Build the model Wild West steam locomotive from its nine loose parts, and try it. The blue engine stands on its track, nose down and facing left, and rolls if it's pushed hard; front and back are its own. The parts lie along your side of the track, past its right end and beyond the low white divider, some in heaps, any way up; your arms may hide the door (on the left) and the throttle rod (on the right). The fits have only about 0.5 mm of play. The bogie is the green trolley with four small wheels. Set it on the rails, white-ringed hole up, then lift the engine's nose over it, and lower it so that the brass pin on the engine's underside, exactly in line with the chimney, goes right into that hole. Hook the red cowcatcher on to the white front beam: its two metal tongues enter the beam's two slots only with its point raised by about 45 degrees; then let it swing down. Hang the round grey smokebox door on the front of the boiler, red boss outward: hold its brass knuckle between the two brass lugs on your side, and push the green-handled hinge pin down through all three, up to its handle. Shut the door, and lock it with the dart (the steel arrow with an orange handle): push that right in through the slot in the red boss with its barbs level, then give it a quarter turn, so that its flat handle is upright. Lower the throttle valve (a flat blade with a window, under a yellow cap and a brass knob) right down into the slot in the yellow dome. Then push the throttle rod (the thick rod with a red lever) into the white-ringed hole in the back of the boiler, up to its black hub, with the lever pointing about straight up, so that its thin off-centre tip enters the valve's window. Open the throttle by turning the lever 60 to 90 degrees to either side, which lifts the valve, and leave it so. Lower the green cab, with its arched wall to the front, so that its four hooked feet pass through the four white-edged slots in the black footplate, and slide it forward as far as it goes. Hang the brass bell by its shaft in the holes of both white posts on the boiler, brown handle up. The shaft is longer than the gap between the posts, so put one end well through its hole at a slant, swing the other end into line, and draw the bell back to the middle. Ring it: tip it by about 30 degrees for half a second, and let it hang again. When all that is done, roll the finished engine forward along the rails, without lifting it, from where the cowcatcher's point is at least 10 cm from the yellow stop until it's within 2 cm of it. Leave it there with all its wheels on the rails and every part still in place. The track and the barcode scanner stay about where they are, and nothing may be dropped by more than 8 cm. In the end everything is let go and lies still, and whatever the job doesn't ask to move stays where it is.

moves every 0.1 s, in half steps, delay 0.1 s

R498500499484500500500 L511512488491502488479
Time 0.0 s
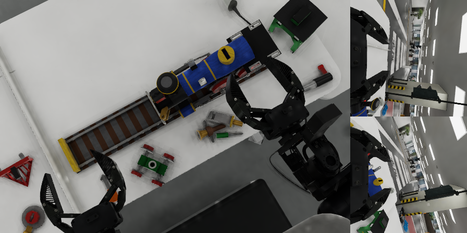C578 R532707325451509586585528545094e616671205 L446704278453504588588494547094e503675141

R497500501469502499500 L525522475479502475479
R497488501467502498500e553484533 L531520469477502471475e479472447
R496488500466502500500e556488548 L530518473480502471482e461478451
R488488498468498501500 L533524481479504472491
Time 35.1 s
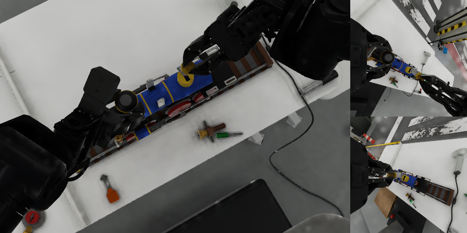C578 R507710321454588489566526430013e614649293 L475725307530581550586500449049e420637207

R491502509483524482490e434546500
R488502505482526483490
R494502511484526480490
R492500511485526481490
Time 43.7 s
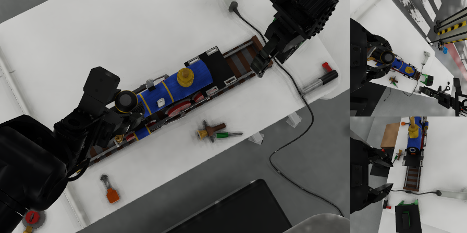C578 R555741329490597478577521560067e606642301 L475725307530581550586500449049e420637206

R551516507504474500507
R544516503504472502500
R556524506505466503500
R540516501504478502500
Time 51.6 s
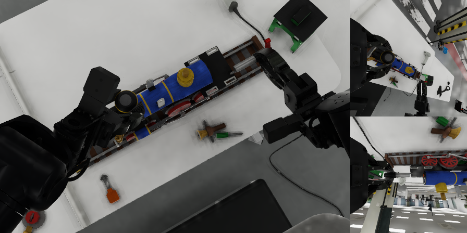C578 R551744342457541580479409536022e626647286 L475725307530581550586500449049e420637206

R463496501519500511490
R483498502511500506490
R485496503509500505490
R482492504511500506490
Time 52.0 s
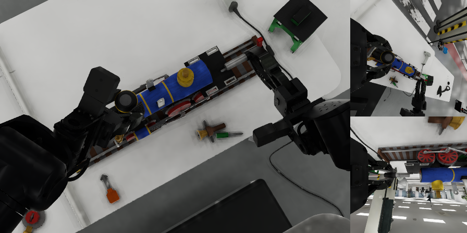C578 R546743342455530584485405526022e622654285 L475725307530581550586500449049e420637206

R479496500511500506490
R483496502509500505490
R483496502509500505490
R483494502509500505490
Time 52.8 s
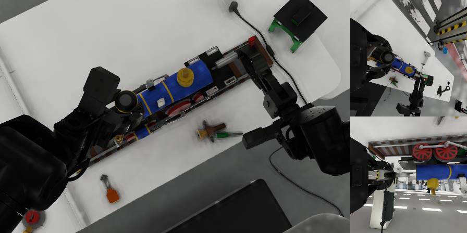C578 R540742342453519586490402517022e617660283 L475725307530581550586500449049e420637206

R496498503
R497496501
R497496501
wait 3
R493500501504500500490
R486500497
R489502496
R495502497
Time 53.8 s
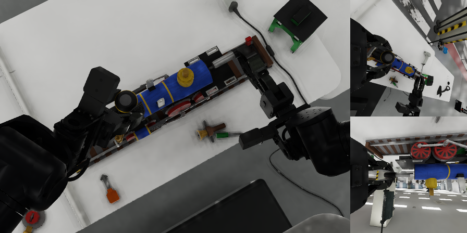C578 R538742342453518587491402515022e615661283 L475725307530581550586500449049e420637206

R496500498
R494500494
R490502493
R485502490
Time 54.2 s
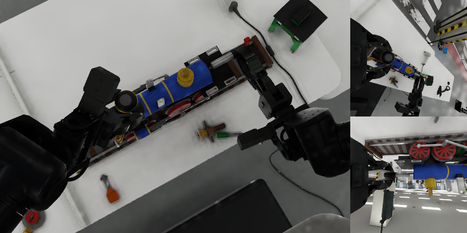C578 R537742341453517587490402515022e615661283 L475725307530581550586500449049e420637206

R483502489
R483500489
R482500488
R483502489
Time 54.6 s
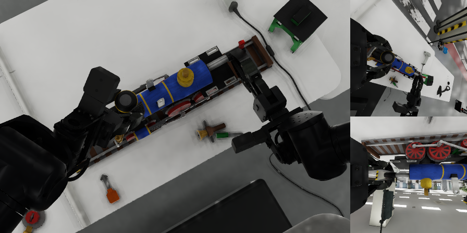C578 R534742340454517587490402514022e613663282 L475725307530581550586500449049e420637206

R478502486
R473502483
R470502479
R467502477 L504500500
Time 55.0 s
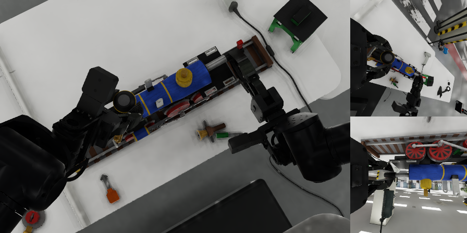C578 R532742339455517587489401513022e611664282 L473725307529582549586500449049e420637206

R470502479 L514498503
R483502486 L512498502
R482502488 L507500499
R480502487 L507498499
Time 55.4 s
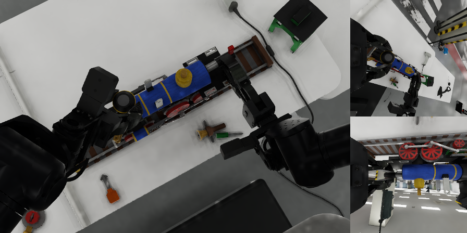C578 R528742336454517587490402514022e609666281 L474725307529582550586500449049e420637206

R476502485 L507498499
R474502481 L509500500
R470502479 L511498501
R469502477 L513498500
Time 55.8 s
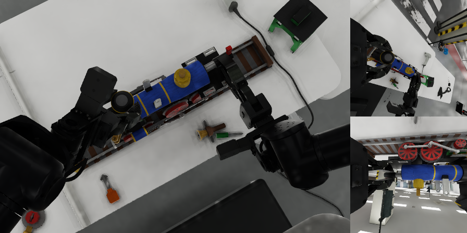C578 R526741336455517588489401513022e607667281 L473725307528582550586501450049e420637206

R469502477497498505490 L514498499
R468504476497496505490 L516498500
R468504476497496505490 L519498499
R470504475495496504490 L519498499
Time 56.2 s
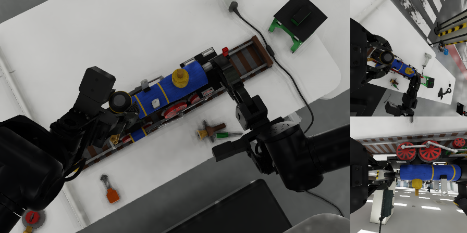C578 R524741335455516588489401512022e605668280 L472725307528582550587501450049e420637206

R472504476495496504490 L522498498
R474504477495496504490 L523498499
R474504477495496504490 L523498499
R476504478495496504490 L524498497
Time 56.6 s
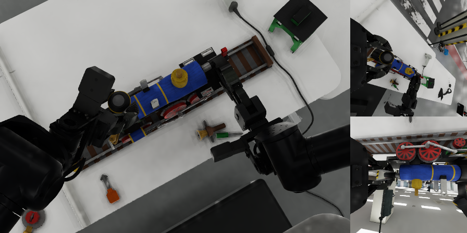C578 R524741335456515588489401512022e605668280 L472725308527582550587501450049e420637206

R477504476495496504490 L524498497
R477504476495496504490 L524498497
R478504477495496504490 L524498497
R478504477495496504490 L524498497
R481504481495496504490 L523498496
R484504482495496504490 L521498495
R489504483495496504490 L519498494
R493504487495496504490 L517498493
R502504492 L515496492
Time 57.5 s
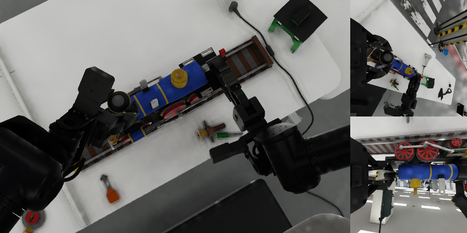C578 R522741334454516587491401513022e605668280 L472725307528582550586502450049e420637206

R510504499 L513496493
R512504502 L511498492
R515502506 L508498493
R515502506 L508498493
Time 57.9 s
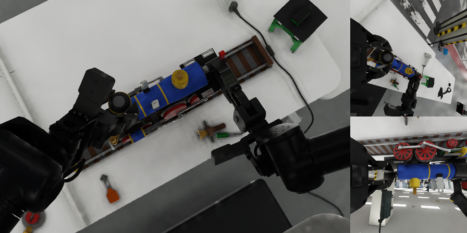C578 R523742334453516587492401514022e606668280 L472725307528582550586501449049e419637205

R510502503 L508498493
R503502499 L510496494
R503504499 L510498494
R503504499 L512498495
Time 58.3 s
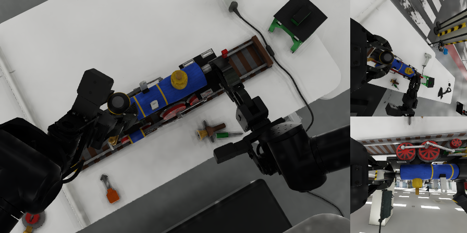C578 R524742334453516587491401514022e607667281 L471725307528582550586501449049e419637205

R503502499 L512496495
L512498495
L509498496
L507498499
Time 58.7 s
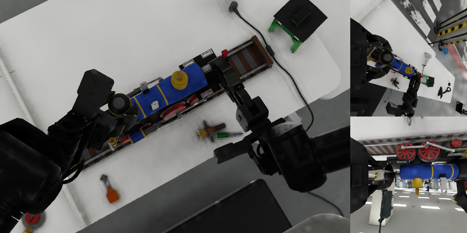C578 R524742334453516587491401514022e607667281 L472725306529582550586501449049e419637205

L507498499
L504498500
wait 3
R496500498
R494500494502498501490
R490500493504498502490
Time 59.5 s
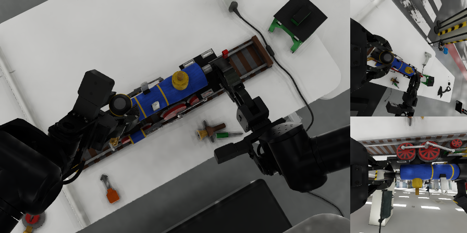C578 R524742334453516587491401514022e606668280 L473725306529582550586500449049e419637205

R487500491
R484500491504500502490
R484500491505500503490
R486500492
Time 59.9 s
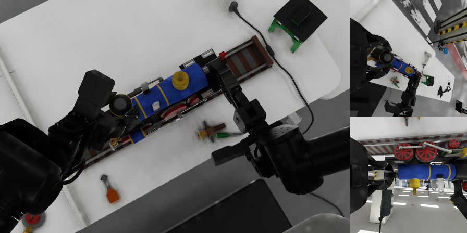C578 R522742333453513587492401510022e605669279 L473725306530582550586500449049e419637205

R484500491503500504490
R481500489504498505490
R476500485504498505490
R475500484
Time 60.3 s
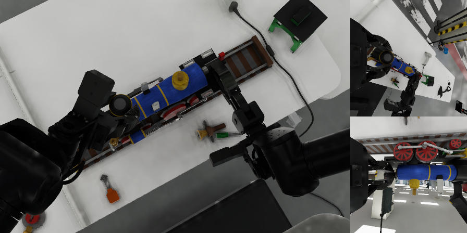C578 R522742333454509588493400506022e603671278 L472725306529582549586500449049e419637205

R471500482502498505490
R500500500500500500490
R500500500500500500490 L503500504
R496500498 L503500504
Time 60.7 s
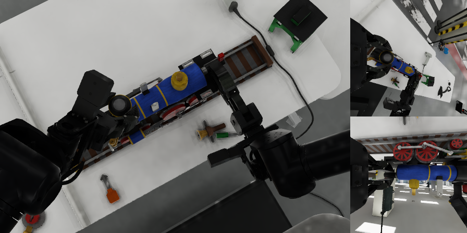C578 R522742333454508588493400505022e602672277 L472725306530582549586500449049e419637205

R496500498
R495500497
R495500497
R495500497492500498490
R496500498484500496490
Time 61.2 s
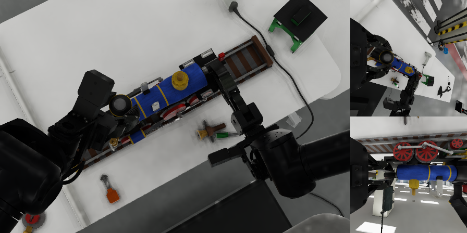C578 R522742333455510589492401507022e603671278 L473725306530582549586500449049e419637205

R496500498481500494490
R498500499481500494490
R496500498489500496490
hold
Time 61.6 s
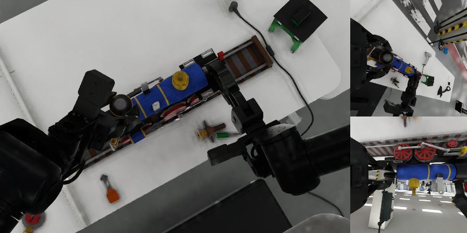C578 R522742333456522587488402519022e605668281 L473725306530582550586500449049e419637205

hold
hold
hold
R493500496
R489500494
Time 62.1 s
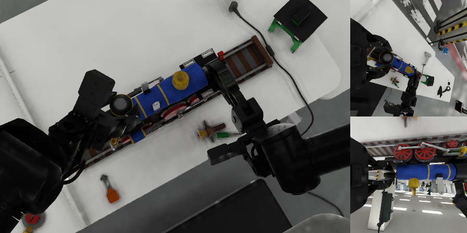C578 R522742333456522587488402518022e605668281 L473725306530582550586500449049e419637205

R487500491
R485500490
R483500489497500501490
R480500487
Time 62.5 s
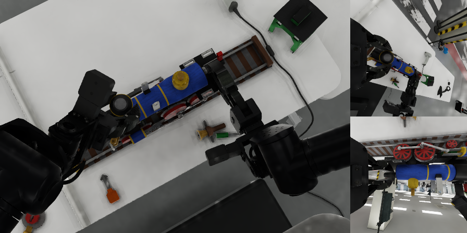C578 R521742333457522587487403518022e604668281 L473725306530582550586500449049e419637205

R476500485
R474500481495498504490
R500500500500500500490
R500500500
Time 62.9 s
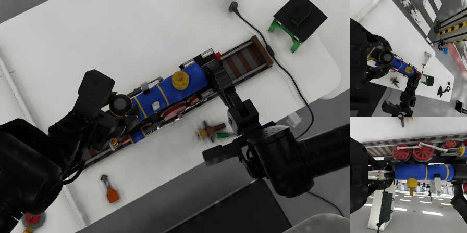C578 R520742332457523587487403519022e603669281 L473725306530582550586500449049e419637205

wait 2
R493500496497500501490
R489500492495498502490
R485500490487498500490
R482500488481498497490
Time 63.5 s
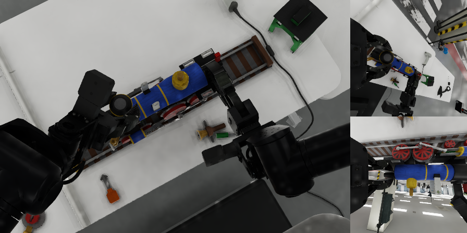C578 R520742332458527587485404523022e603667282 L473725306530582550586500449049e419637205

R482500488475498491490
R482500488472498489490
R482498490468498487490
R486498492466498486490
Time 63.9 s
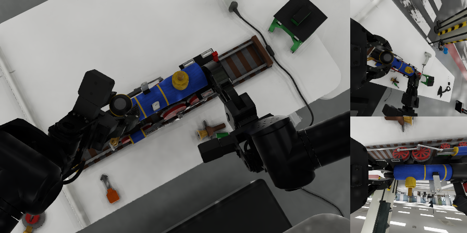C578 R519742331462546580476411539022e603662288 L473725306530582550586500449049e419637205

R486498492466498486490
R488498493468498487490
R488498493468498487490
R489498494467498485490
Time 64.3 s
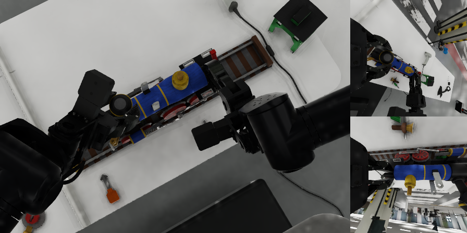C578 R519742331469567567466426559022e601653296 L473725306530582550586500449049e419637205

R489496494467498485490
R490496497469498486490
R490496497469498486490
R490496497470498484490
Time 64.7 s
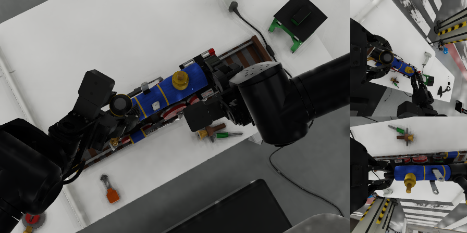C578 R520743331479585549458447574022e596642304 L473725306530582550586500449049e419637205

R492496498470498484490
R494498499469498486490
R493498501469498486490
R495498502470498484490
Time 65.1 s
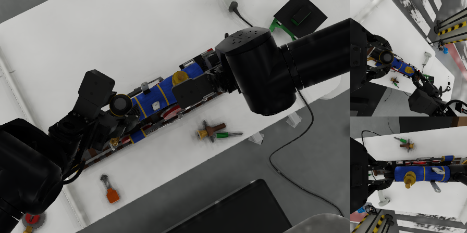C578 R520743331490596528453471583022e590633308 L473725306530582550586500449049e419637205

R495498502484498491490
R495498502
R494498499
R494498499
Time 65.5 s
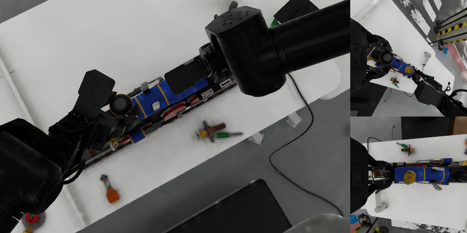C578 R520743331494598521451479585022e586630310 L473725306530582550586500449049e419637205

R495498497
R495498497
R496498498
R496498498
R496498498500500500520
R496498498500500500520
R496498498500500500517
R504502505500500500508
R504502505
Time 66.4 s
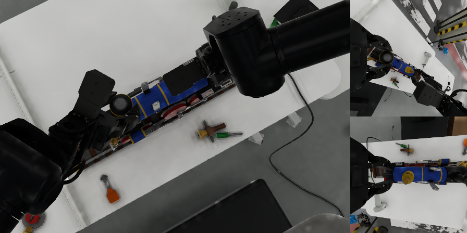C578 R518742330493598520451479584040e586629310 L473725306530582550586500449049e419637205

R507502504
R504500502
hold
R504480497
R505458491
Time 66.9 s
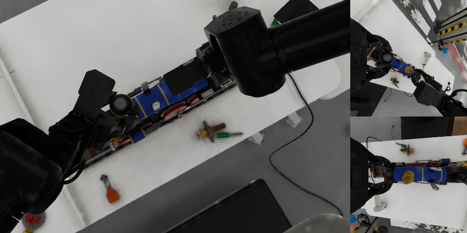C578 R519741330494598520451479585040e588628310 L473725306530582550586500449049e419637205

R523460508498498499500
R546474525496494498500
R546486528
R546494525497496496500
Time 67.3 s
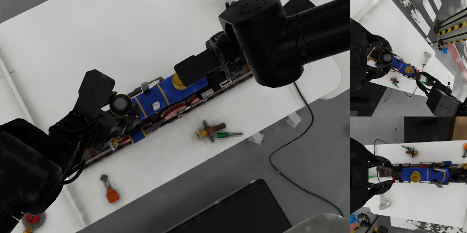C578 R527735334495598519449481584040e594622310 L473725306530582550586500449049e419637205

R552498530495492497500
R567500541496494495500
R546500529
R542500527497496496500
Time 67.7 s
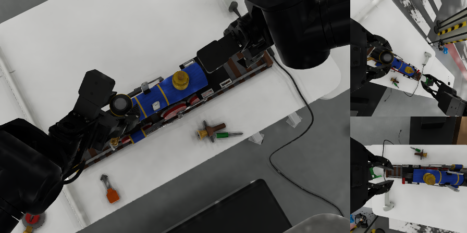C578 R537735340497599516445485582040e602618309 L473725306530582550586500449049e419637205

R551500532495492497500
R567500543496494495500
R545500527
R542500527498498499500
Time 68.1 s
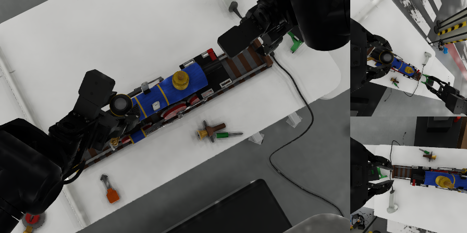C578 R547735346498599513441489580040e607616308 L473725306530582550586500449049e419637205

R551500532495494497500
R567500543496496495500
R542498527e524506490
R543500526496496498500e521508491
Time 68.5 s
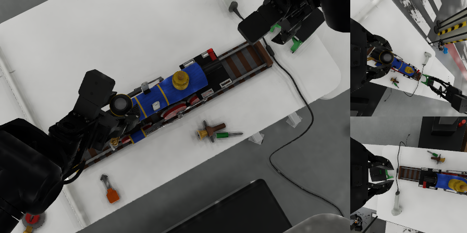C578 R557734353500599510438492578040e612616306 L473725306530582550586500449049e419637205

R548502529494492499500
R562500541496496495500
R546502528
R536500522498496499500
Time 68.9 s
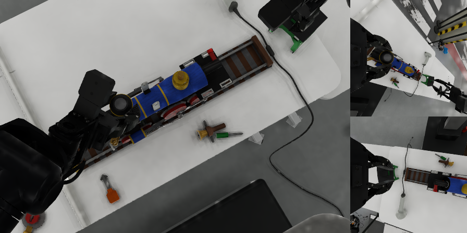C578 R566735359501600507435496576040e614616305 L473725306530582550586500449049e419637205

R533500518496496498500
R535502519496498498500
R526502514
R522504510
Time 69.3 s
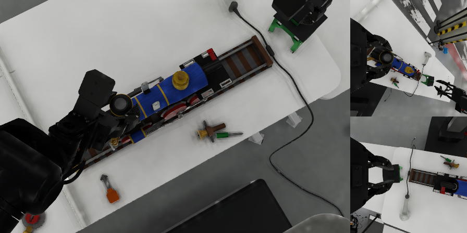C578 R572734362501600505433497574040e615617305 L473725306530582550586500449049e419637205

R517502507499498497500
R515502506
R512502507498498499500
R512502507
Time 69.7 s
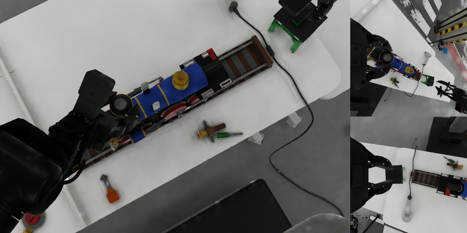C578 R575734364502600504432498573040e615617305 L473725306530582550586500449049e419637205

R513504505498498499500
R506504501
R503502499
hold
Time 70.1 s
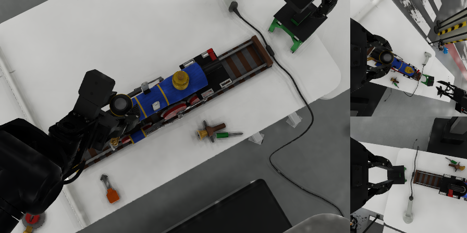C578 R577734365502600504432499573040e614618305 L473725306530582550586500449049e419637205

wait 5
R502524501504498493500
R503542504506496489500
R501544498506494489500
R504528502505498491500
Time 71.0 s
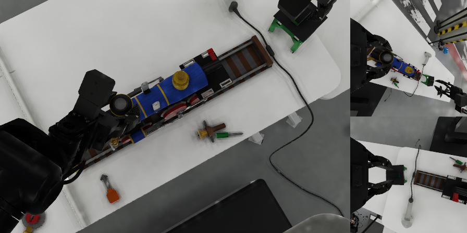C578 R577740366508599507430500571040e611619306 L473725306530582550586500449049e419637205

R502522501
R501522503
R504520502
R500514500
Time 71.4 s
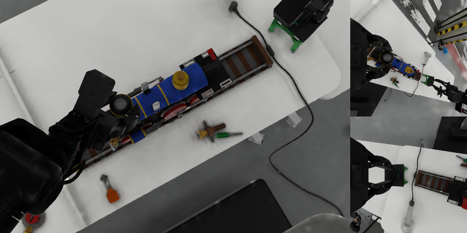C578 R578745366510599508430501571040e608622307 L473725306530582550586500449049e419637205

R499512502
R499512502
R499514502
R499514502
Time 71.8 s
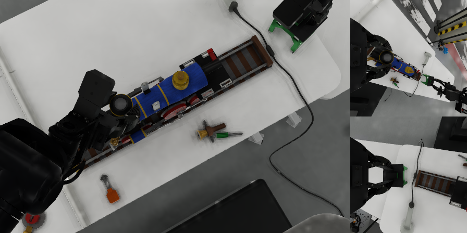C578 R578747366510599508430501571040e607623307 L473725306530582550586500449049e419637205

R497508501502500501460
R497502501502500501460
R499500497500498500469
R504500497500500500479
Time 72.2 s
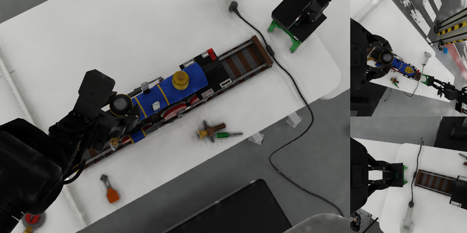C578 R578748367509599509429501571022e606624307 L473725306530582550586500449049e419637205

R504498497500500500479
R503500499500500500478
hold
hold
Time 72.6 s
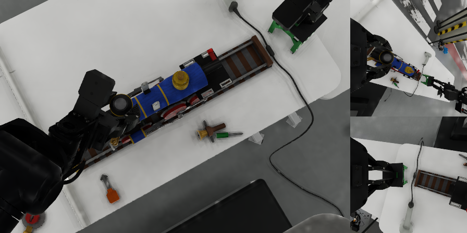C578 R578748366510599509429501570022e608622307 L473725306530582550586500449049e419637205

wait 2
R496470498
R491440495500502500490
R464418487502504501490
R441414475502506501490
R427412467501504503490
